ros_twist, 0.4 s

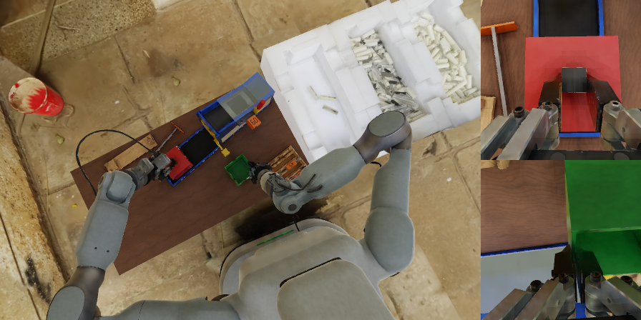R 352 -17 270, 55 20 -81, -27 96 5, 3. L 467 253 287, 15 -48 -86, -95 -30 0, 20. Camera 275 58 1493, 8 -4 -100, -38 -92 0

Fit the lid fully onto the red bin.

right_twist: {linear: {x: 0.004, y: 0.017, z: -0.053}, angular: {x: -0.06, y: -0.08, z: 0.15}}
right_gripper: {position: 0.000}
left_twist: {linear: {x: -0.001, y: 0.000, z: 0.000}, angular: {x: 0.00, y: 0.00, z: 0.00}}
left_gripper: {position: 0.000}
